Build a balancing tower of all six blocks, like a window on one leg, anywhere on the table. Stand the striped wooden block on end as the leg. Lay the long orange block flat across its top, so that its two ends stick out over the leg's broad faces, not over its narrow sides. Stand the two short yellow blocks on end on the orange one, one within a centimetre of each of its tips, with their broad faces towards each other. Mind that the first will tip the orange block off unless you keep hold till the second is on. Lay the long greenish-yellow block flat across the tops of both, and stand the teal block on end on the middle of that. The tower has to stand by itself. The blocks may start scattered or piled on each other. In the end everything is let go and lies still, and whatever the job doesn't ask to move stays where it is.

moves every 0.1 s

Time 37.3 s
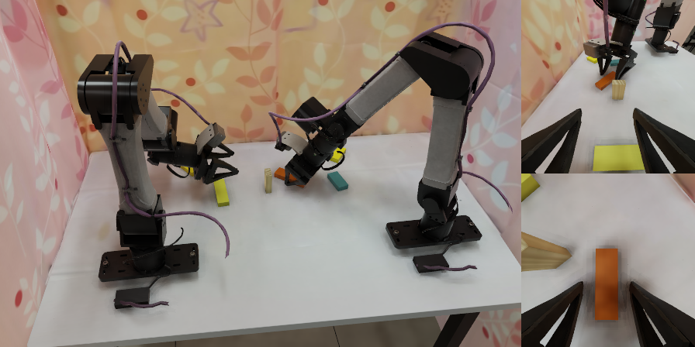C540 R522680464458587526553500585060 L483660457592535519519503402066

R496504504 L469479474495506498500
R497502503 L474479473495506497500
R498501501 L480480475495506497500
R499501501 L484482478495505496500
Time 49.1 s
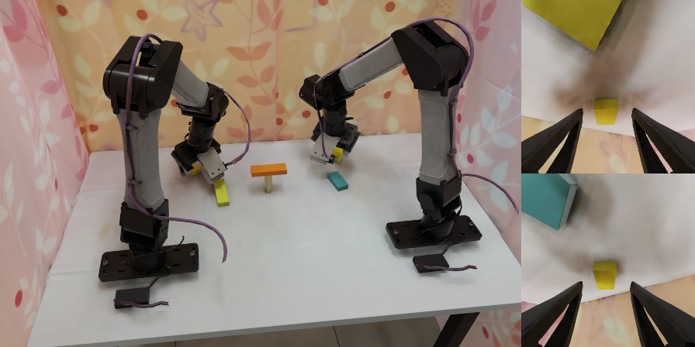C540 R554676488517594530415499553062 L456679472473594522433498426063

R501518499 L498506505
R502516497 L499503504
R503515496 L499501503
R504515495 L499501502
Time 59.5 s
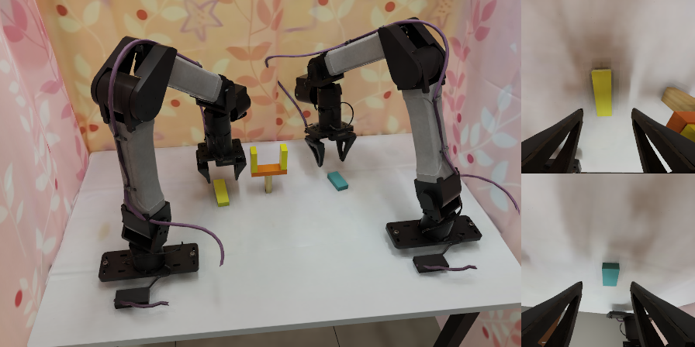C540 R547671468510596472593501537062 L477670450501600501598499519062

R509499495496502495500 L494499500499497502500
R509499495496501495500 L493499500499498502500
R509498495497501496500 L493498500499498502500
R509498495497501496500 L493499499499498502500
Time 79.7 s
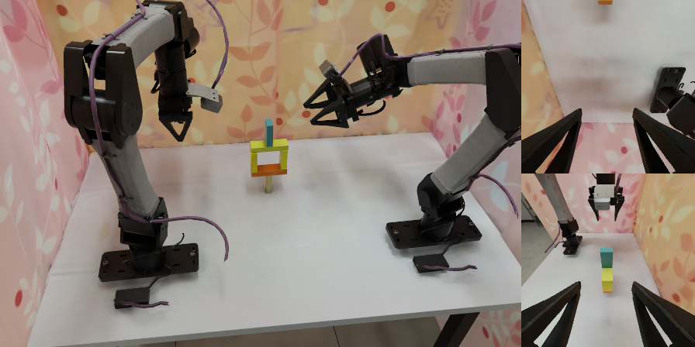C540 R528626457407535488488501599066 L457631448500600499514499401065

R500493498
R500498498
hold
hold
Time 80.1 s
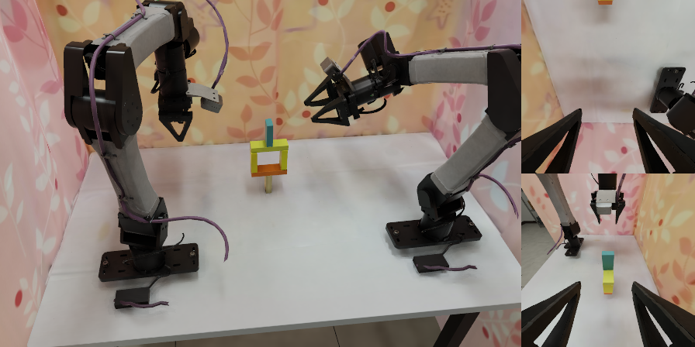C540 R528625457407534488487502599066 L457631448500600499514499401065

hold
hold
hold
hold
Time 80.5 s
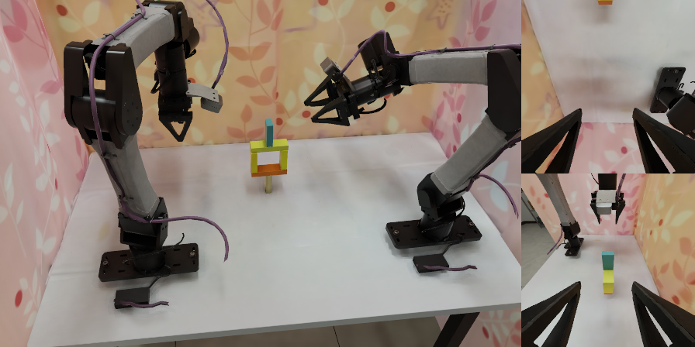C540 R528625457407534488487502599066 L457631448500600499514499401065

hold
hold
hold
hold
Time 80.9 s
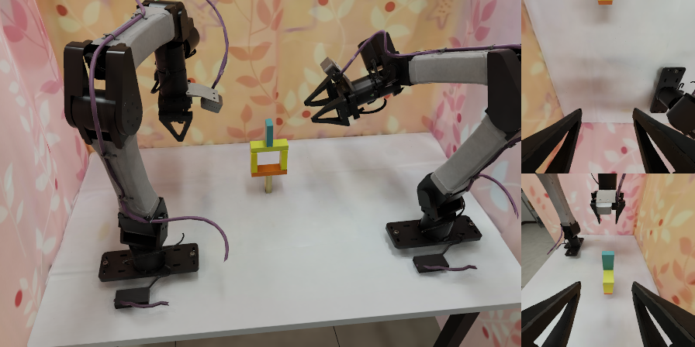C540 R528625457407534488487502599066 L457631448500600499514499401065

hold
hold
hold
hold
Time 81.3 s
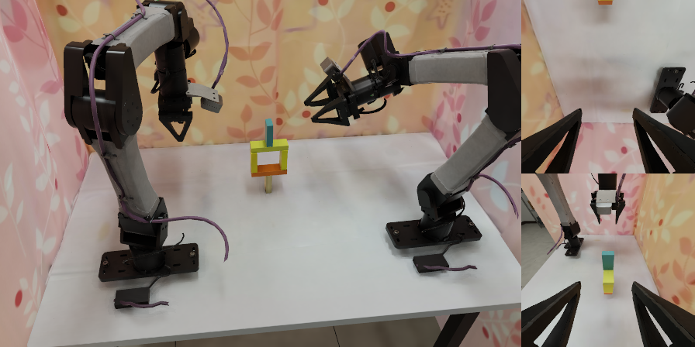C540 R528625457407534488487502599066 L457631448500600499514499401065

done
